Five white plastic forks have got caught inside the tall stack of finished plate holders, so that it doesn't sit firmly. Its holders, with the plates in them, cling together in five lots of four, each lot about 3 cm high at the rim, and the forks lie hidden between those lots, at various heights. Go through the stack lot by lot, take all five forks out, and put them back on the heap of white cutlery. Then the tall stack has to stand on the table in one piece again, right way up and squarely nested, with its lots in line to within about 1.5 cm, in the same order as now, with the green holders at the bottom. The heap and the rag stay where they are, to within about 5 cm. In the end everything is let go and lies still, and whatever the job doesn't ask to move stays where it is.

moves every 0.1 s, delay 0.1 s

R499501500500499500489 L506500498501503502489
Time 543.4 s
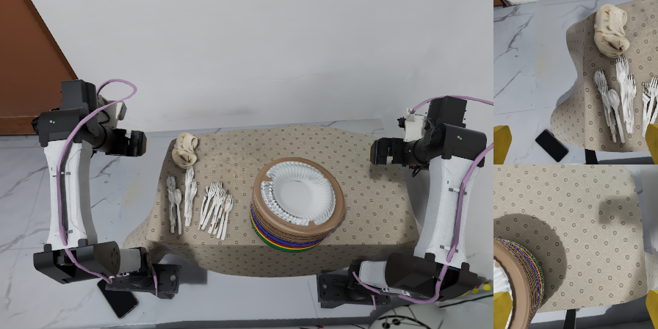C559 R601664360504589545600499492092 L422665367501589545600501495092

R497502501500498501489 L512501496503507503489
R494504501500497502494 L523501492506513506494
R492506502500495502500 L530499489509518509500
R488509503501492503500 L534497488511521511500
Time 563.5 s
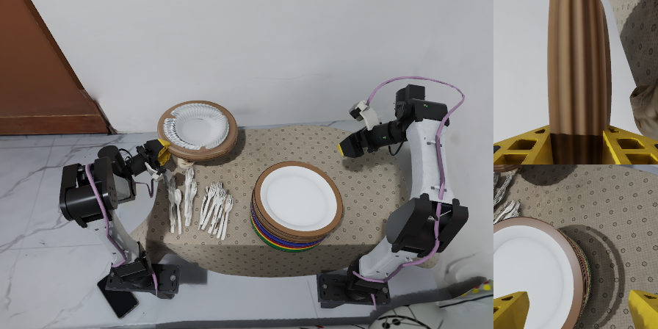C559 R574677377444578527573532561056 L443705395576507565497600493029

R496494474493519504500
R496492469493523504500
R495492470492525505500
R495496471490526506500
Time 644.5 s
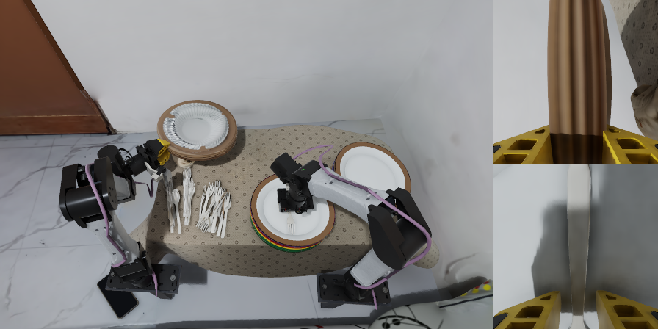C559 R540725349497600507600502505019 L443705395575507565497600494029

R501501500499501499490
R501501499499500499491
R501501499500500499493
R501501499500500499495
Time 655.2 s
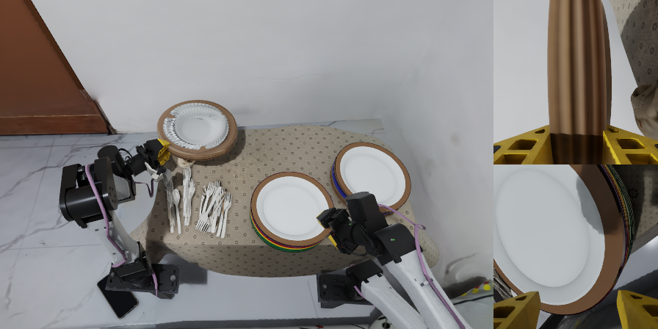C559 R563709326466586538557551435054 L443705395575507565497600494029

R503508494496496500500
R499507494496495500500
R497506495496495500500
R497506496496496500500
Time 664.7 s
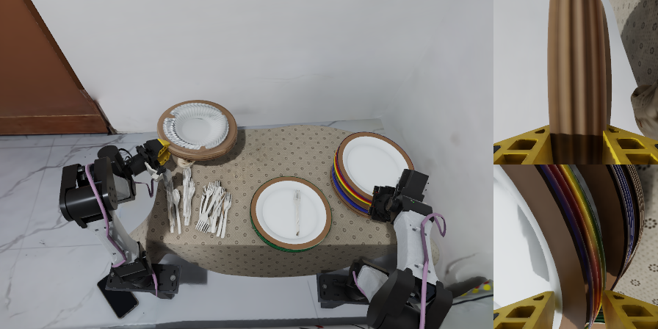C559 R604714352503586552479551417033 L443705395575507565497600494029

R503516494498502499490
R503513494498502499490
R503510495
R503509494
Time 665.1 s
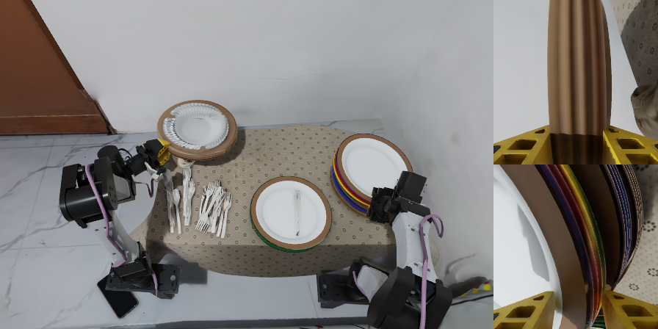C559 R604716352503585552478551417033 L443705395575507565497600494029

R503509494497501499490
R503510493497501499490
R503509493497501499490
R502507495
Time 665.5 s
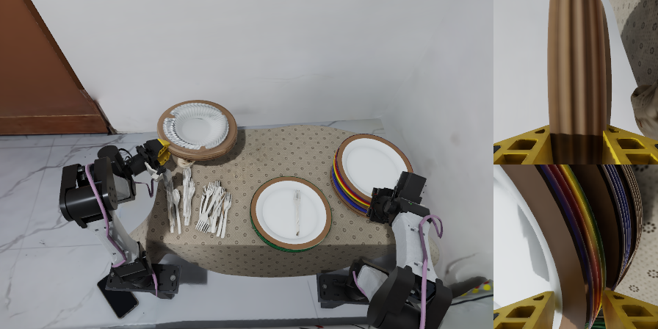C559 R604718351503586551478550416033 L443705395575507565497600494029

R502503497
hold
hold
hold
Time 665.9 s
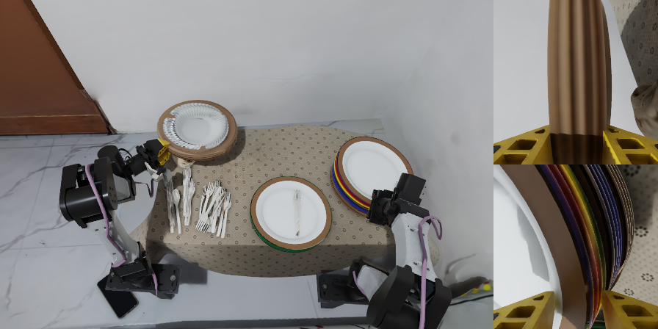C559 R605718350504586550477550416033 L443705395575507565497600494029

hold
hold
R499500500500500500522
R499500500500500500522
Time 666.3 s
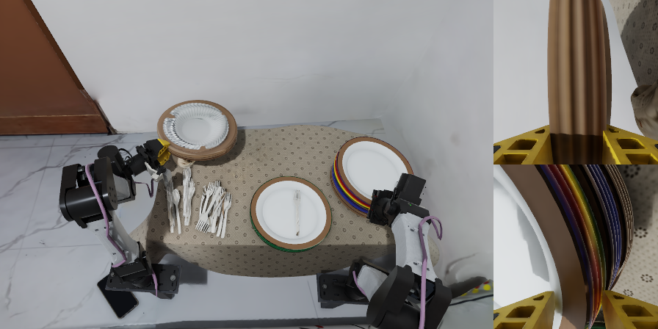C559 R605718351505586551478551417043 L443705395575507565497600494029

R499500500500500500520
R497504494497500501500
R496505492496500502500
R496505492496500502500
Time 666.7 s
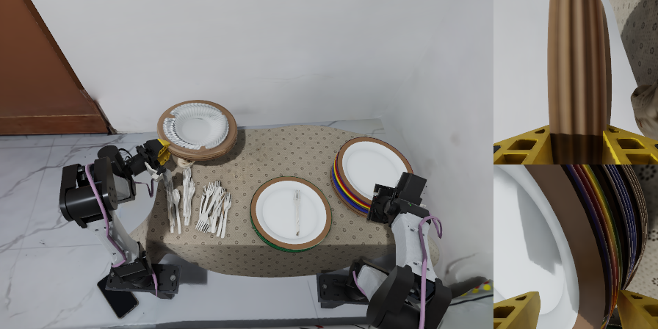C559 R606717352506585553479553418054 L443705395575507565497600494029

R496505492496500502500
R497493492496500502500
R498481492
R493466493498497500480
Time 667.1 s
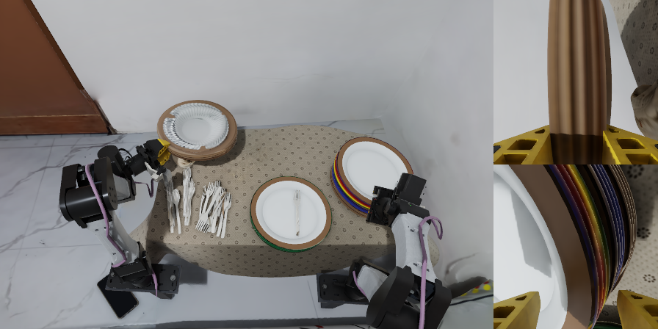C559 R605716350504587550478549416054 L443705395575507565497600494029

R489457494499494498480
R482470493496487496489
R477487491493481495500
R475502490490478494500
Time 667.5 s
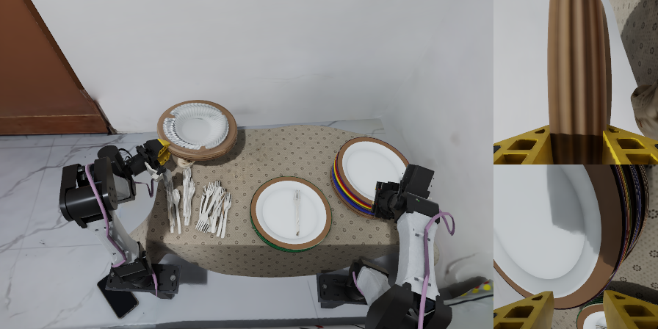C559 R600704350502586552489552415034 L443705395575507565497600494029

R475505492490477493500
R475503496492477492500
R476502498493476491500
R477502498494477490500
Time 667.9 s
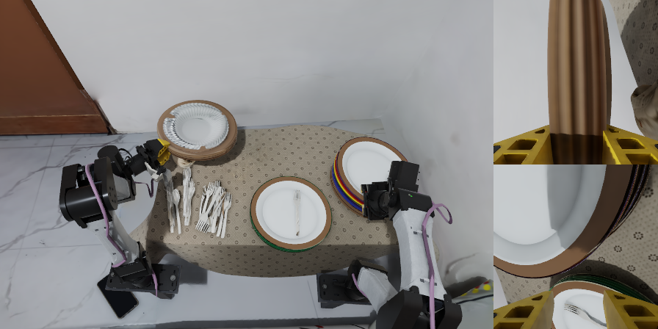C559 R591706349494590544514544411034 L443705395575507565497600494029

R478503499494477490500
R478503499494477490500
R479504500494477490500
R479504500494477490500
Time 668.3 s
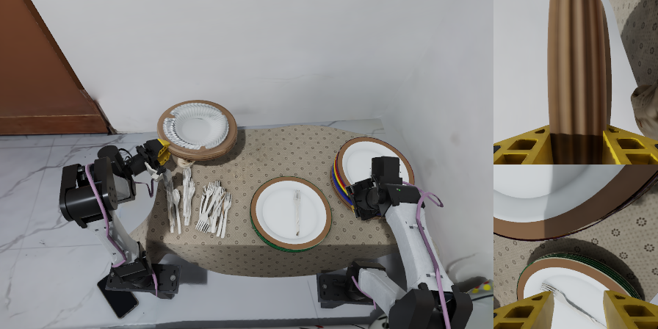C559 R582707349491593537540537416034 L443705395575507565497600494029

R479505500494477491500
R478506500494477491500
R478507500495477491500
R477507500495476490500
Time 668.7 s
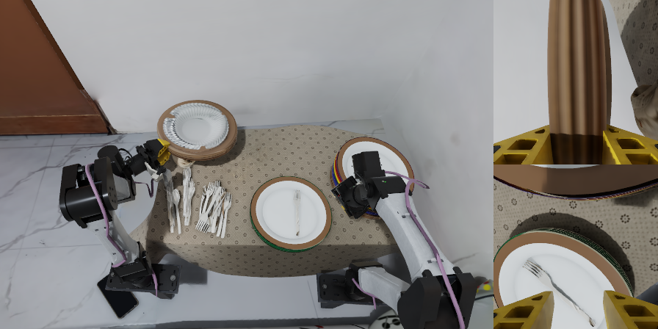C559 R572709349489596527565528429034 L443705395575507565497600494029

R477507501495476490500
R477508501495476490500
R477509501495477490500
R478510501495477491500
